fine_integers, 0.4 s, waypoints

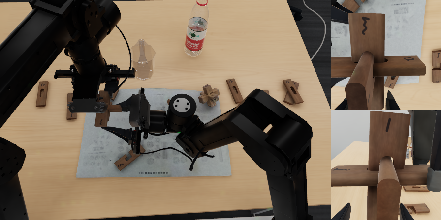R 284 114 122, 7 100 6, 99 -8 11, 45. L 325 118 177, -6 -8 -99, 10 99 -9, 28. Camera -1 4 704, 46 -5 -88, -5 -100 3
28395,11427,12205,-11652,-12124,-13731,4520,32466,11806,17676,-1535,-30750,1358,2807

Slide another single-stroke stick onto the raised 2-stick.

26132,7647,12161,-11568,-12143,-13892,4646,32179,12223,17533,1767,-30551,981,44
